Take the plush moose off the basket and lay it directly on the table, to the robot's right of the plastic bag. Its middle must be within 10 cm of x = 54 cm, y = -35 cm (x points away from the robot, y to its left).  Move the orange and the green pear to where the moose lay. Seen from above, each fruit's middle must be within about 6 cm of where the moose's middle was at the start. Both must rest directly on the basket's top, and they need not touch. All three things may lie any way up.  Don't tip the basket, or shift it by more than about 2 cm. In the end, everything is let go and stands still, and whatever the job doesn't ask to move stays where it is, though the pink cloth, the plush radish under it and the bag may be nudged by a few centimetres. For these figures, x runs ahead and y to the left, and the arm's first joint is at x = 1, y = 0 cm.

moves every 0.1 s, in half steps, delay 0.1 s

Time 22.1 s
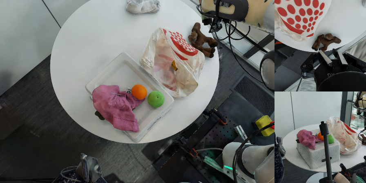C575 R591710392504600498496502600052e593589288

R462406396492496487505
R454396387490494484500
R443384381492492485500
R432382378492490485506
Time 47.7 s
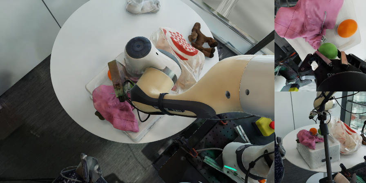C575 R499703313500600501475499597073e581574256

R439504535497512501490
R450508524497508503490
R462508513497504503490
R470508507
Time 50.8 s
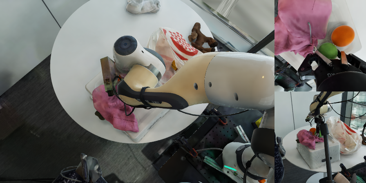C575 R489713318499600500481500598075e571582261

R503496499500500500510
R503496499
R503496499
R503496499
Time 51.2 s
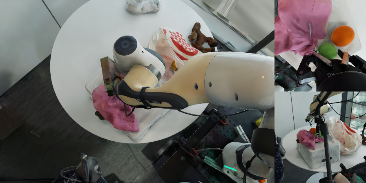C575 R489712318499600500481500598088e571582261

R503496499
R503496499
R503498499
R503498499
R504500499
R504486499
R503472499
R503442499
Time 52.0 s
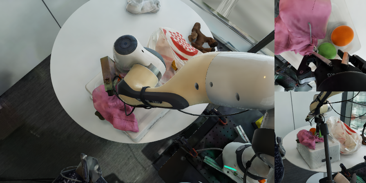C575 R489711318500600500481500598088e572582261

R501416498
R497390497
R493374496
R490378493
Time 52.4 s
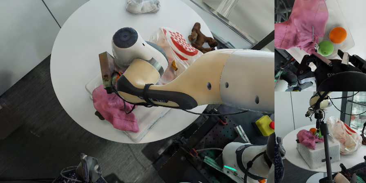C575 R490702318500600499482501598088e575579259

R486390491
R487420494
R489444496
R491474501
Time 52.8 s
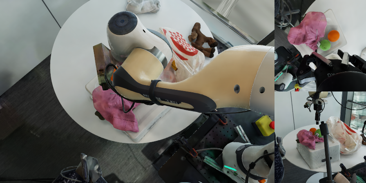C575 R488684316499600499480501598088e581574255

R492492506
R493502508
R493506508
R493504508
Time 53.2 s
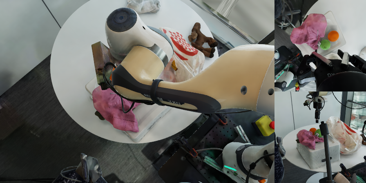C575 R488680315499600498480501598088e582573254

R493504508
R493504508
R493506508
R494506506
R496506507
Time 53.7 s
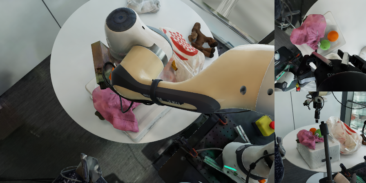C575 R488680315499600499481501598088e582573254

R498504506
hold
hold
hold
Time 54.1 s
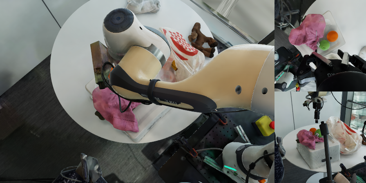C575 R487681316500600500482500598088e581574254

hold
hold
hold
hold
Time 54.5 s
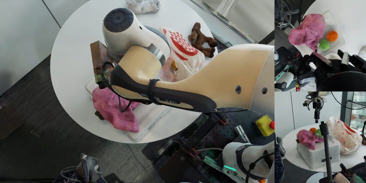C575 R487681316500600500481500598088e581574254

hold
hold
hold
hold
